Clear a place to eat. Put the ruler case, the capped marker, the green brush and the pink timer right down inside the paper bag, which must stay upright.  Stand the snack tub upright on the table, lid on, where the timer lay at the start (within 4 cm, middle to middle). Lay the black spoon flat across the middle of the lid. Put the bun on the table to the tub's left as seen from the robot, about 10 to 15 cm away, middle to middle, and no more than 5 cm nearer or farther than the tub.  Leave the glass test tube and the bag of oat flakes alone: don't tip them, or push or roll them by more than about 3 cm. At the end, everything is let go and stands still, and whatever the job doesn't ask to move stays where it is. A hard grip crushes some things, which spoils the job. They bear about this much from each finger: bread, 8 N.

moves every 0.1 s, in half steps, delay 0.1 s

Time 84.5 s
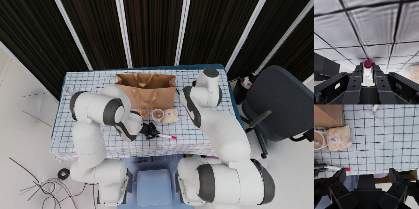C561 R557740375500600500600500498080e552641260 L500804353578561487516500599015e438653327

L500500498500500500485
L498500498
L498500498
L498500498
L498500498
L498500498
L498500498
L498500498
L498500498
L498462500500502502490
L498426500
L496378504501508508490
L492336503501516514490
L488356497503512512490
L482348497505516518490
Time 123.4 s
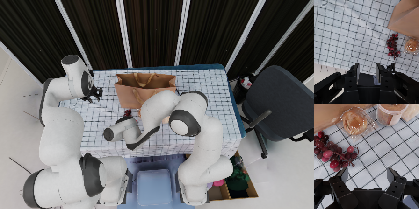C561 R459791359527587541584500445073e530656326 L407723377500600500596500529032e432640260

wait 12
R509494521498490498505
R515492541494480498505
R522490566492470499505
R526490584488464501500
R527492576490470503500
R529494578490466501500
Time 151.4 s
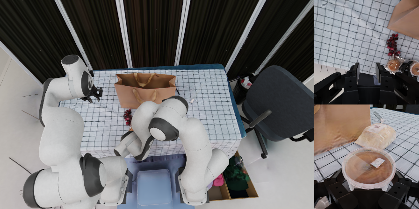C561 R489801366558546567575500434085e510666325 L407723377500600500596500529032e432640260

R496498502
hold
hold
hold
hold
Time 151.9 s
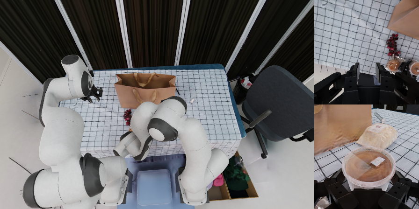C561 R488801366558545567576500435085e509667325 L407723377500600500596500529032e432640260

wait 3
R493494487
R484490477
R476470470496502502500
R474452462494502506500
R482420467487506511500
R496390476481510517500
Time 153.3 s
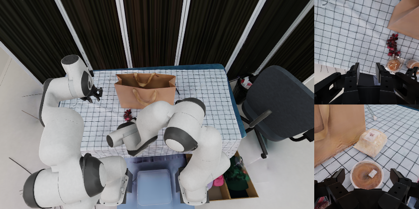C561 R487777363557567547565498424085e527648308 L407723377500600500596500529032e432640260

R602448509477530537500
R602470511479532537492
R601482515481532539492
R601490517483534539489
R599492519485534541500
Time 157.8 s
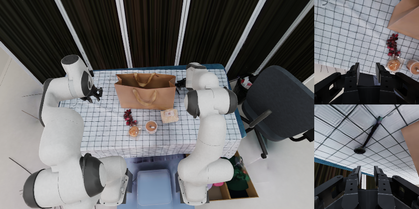C561 R536787453444567548434499425026e554665342 L407723377500600500596500529032e432640260

R499506522502512500500
R499508522502512500500
R503506518502510498500
R507506513500510498500
R511504511500510498500
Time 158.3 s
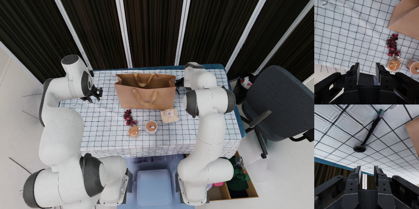C561 R534788456444567549433499426026e553667343 L407723377500600500596500529032e432640260

R513502509500510498500
R513500509500510498500
R514500507500510498500
R510500505500506500500
R506500502
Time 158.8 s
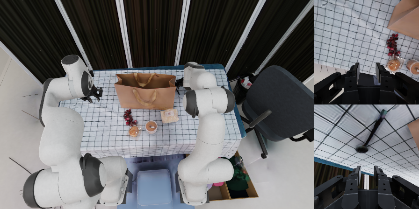C561 R535788456447567551431500428026e553667344 L407723377500600500596500529032e432640260

R504500502
R504500502
hold
hold
hold
hold
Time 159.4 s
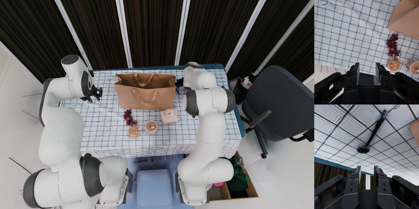C561 R536788457447567552430500428026e553667344 L407723377500600500596500529032e432640260

hold
hold
hold
R496526498
R496546496
R496550496
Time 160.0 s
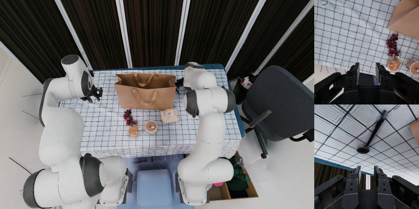C561 R535790456447567551430499429026e553668345 L407723377500600500596500529032e432640260

R500554498
R502548502
R502540504
R502530506
R502524504
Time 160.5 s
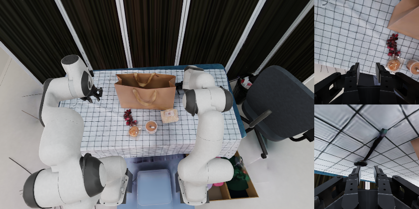C561 R535799455447568551430498429026e554673348 L407723377500600500596500529032e432640260

R500516504
R500514504
R500514504
R502512504
R502512502
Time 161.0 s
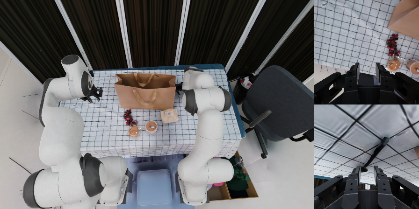C561 R535802456447568551430498429026e554675350 L407723377500600500596500529032e432640260

R502510502
R502506502
hold
hold
hold
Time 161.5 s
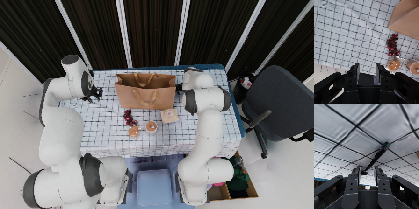C561 R535804456447567551430499429026e554676351 L407723377500600500596500529032e432640260

hold
hold
hold
hold
R500500500500502500474
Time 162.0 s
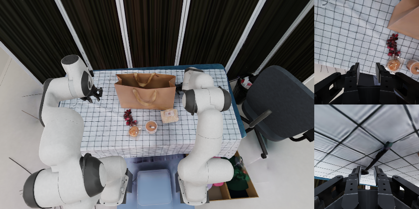C561 R535804456447567551430500428026e554676351 L407723377500600500596500529032e432640260

R500500500500502500474
R500500498500502500475
R500500498500500500489
R500500498500500500488
R500500498500500500488
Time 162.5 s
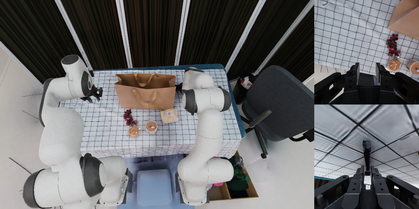C561 R535804456447567552430500429012e555675349 L407723377500600500596500529032e432640260

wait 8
R508464499
R516428501
R543396485
R567372462498496500490
R578386437496494500490
R578408419496492502490
R568432408494492504490
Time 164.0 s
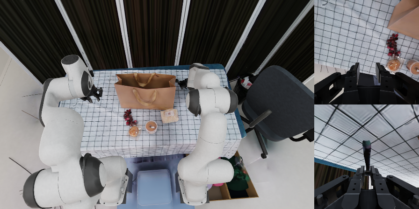C561 R546787455448566554430503429012e558667343 L407723377500600500596500529032e432640260

R543458421492492503490
R534466416492490503490
R526466412494488502490
R531462404494486502490
R524464417496488502490
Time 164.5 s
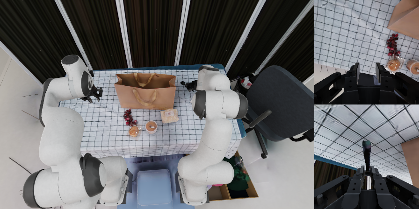C561 R556782443446567551432501427012e561658334 L407723377500600500596500529032e432640260

R518462409498488502490
R511464400498486502490
R506466386496484502490
R502470404496486502490
R497470400496486502490
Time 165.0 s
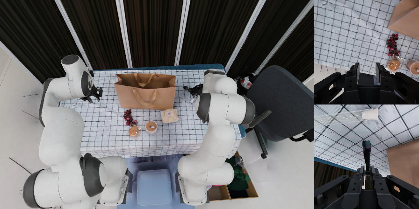C561 R559779429443567549436501423012e562652326 L407723377500600500596500529032e432640260

R489472395498486502490
R484474387498484502490
R484476403498486502490
R479476400498486502490
R473476400498486502490
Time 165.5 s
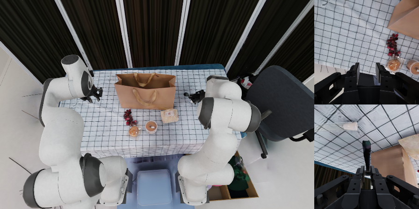C561 R558777415441567545440502420012e562647317 L407723377500600500596500529032e432640260

R467476392498484504490
R472476408498486504490
R466476408498486504490
R458478407498486502490
R448480402498484502490
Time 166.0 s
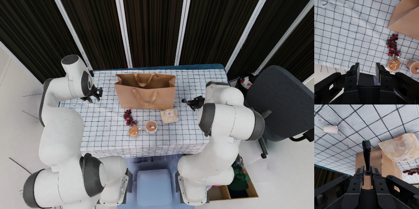C561 R553777401438567541445501416012e560643309 L407723377500600500596500529032e432640260

R453480417498486502490
R439480420498484502490
R429482423498484502490
R419484420498482502490
R432484435498486502490
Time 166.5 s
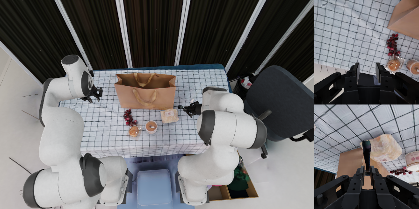C561 R543777388435567536452501412012e558641301 L407723377500600500596500529032e432640260

R428486441498488502490
R423486447500488502490
R413490446500488502490
R429490455500492500490
R427492459500492500490
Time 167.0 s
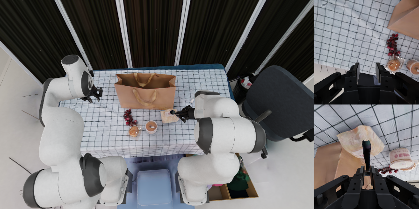C561 R530777380432567530460500409012e555639296 L407723377500600500596500529032e432640260

R422492465500492500490
R410494464500490500490
R428494469500492498490
R424494469500492498490
R422494469500492500490
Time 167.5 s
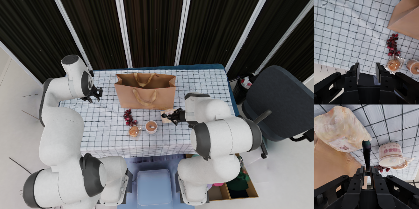C561 R516778375430567526465500406012e552639295 L407723377500600500596500529032e432640260

R414494466502492500490
R430494471500492500490
R428498469500492500490
R428498473500492500490
R428500475500492500490
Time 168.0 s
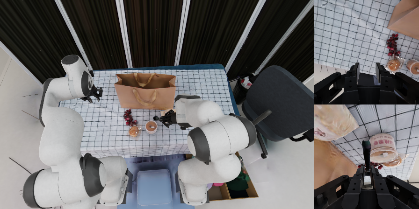C561 R501778371429566523470501405012e549639294 L407723377500600500596500529032e432640260

R431502477498492498490
R451502485
R458502491
R462502495498498500490
R464504498
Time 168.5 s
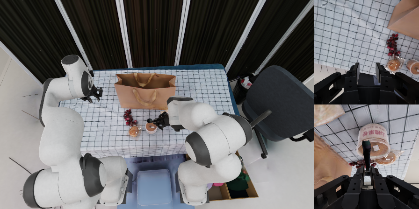C561 R492778367428567520474501404012e547639293 L407723377500600500596500529032e432640260

R466504498
R468506498498498500490
R470508498
R470508498498496500490
R470508498
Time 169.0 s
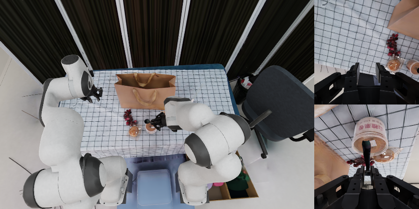C561 R488777366428567520475502403012e546639294 L407723377500600500596500529032e432640260

R474508498
R480508501
R486508501
R488506503
R490506503
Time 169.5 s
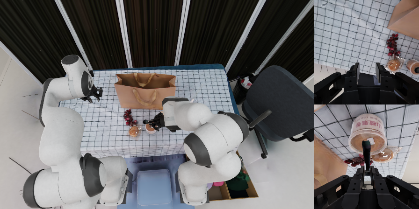C561 R486778365428567519476501403012e545639295 L407723377500600500596500529032e432640260

R490504503
R490504503
R494504502
R498502502
hold
R504498502
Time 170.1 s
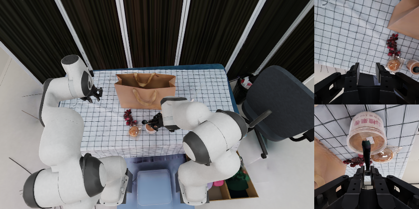C561 R485779365428567518476501403012e544640296 L407723377500600500596500529032e432640260

R502498502
hold
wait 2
R500512498
R500524500
R500526500
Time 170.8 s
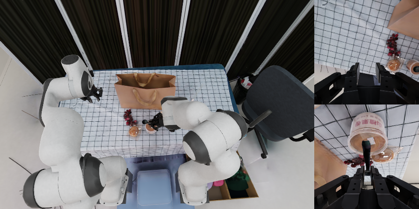C561 R485779366428567519475500403012e544640297 L407723377500600500596500529032e432640260

R500532500
R500532502
R500532504
R500526504
R500522504
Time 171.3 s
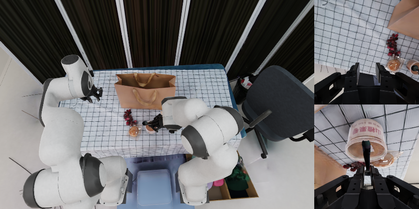C561 R485784365428567518475499403012e543641302 L407723377500600500596500529032e432640260

R500520504
R500516504
R500514504
R500512504
R500510504
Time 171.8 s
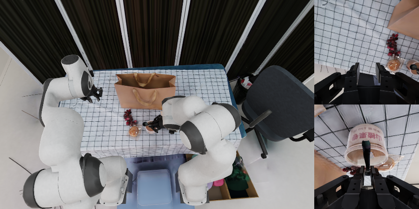C561 R485787365429568518475499403012e543642306 L407723377500600500596500529032e432640260

R500506504
R498504504
R498500504
R498498504
R500498504502498502516
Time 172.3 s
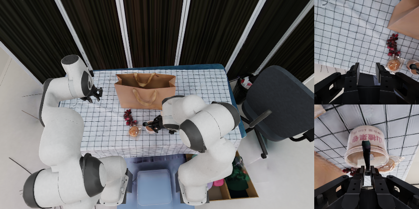C561 R485788365429568518475500403012e542643307 L407723377500600500596500529032e432640260

R500500502502498502516
R500500502502498502516
R500500502502498502508
hold
hold
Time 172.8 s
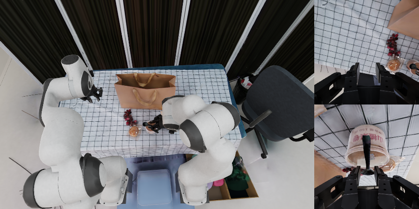C561 R485788366428567518476500403028e542643307 L407723377500600500596500529032e432640260

hold
hold
hold
hold
hold
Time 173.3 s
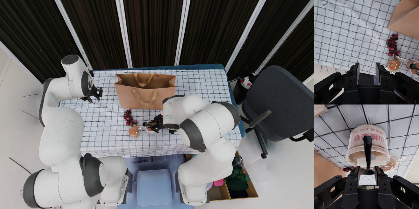C561 R485788366428567518476500403028e543643306 L407723377500600500596500529032e432640260

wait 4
R498468498
R498438498
R514404499
R530374500
R572364503
R608364501
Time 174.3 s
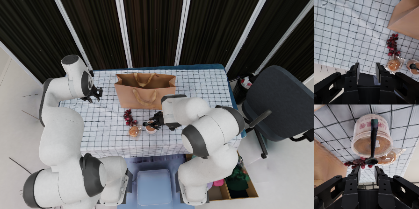C561 R487776369428567516478499402028e546640296 L407723377500600500596500529032e432640260

R634374499
R642384498500506502500
R627400494500506502500
R607412493
R565442486
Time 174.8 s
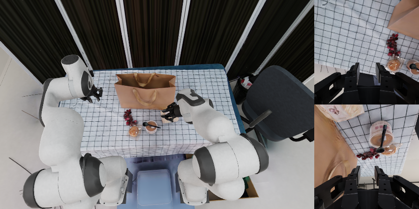C561 R511757374427566518477501403028e552638275 L407723377500600500596500529032e432640260

R529466482
R505486478
R498494476
R497494478
R499492480
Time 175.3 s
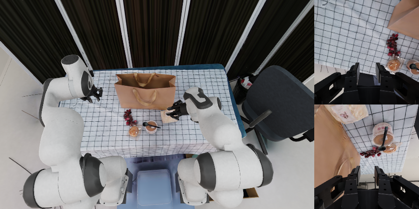C561 R515754374427566518476501403028e553639269 L407723377500600500596500529032e432640260

R499490484
R497490488
R497492492
R498496494
hold
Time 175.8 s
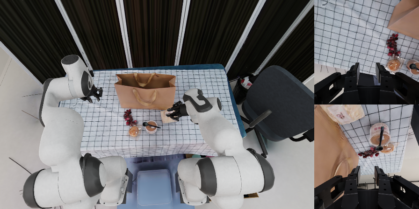C561 R514752371428567518476500403028e553639266 L407723377500600500596500529032e432640260

R504502502
R504504504
R502504506
R502504504
R500504504
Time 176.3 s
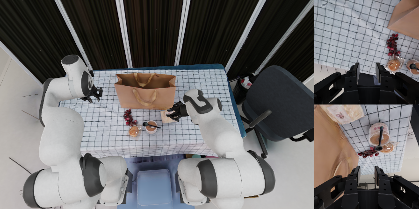C561 R515752371428567518476500403028e553639265 L407723377500600500596500529032e432640260

R500504504
R500504504
R500504504
R500504504
R502504504
R502504504
R502504504
R500502504
R500502506
R500500506
R500498504
hold
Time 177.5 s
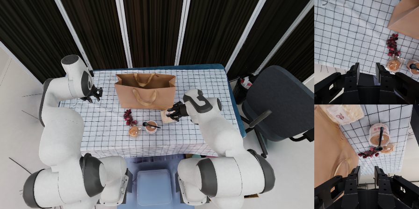C561 R515753372428567518476500403028e553639266 L407723377500600500596500529032e432640260

hold
hold
hold
hold
hold
